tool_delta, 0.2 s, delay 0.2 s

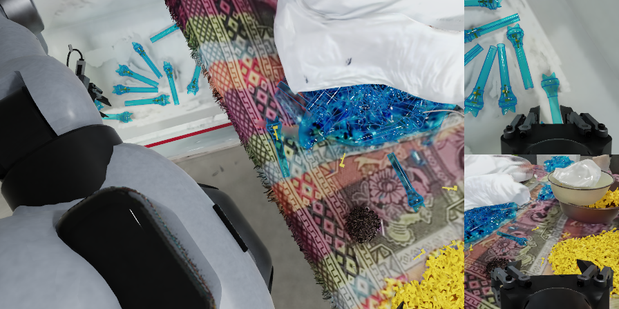R 333 848 -133, 50 57 66, 79 2 -62, 90. L -366 1318 381, 34 94 -5, -17 1 -99, 34. Camera 1010, 0 98 19, 100 0 0

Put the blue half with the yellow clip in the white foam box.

L500502501500500500501
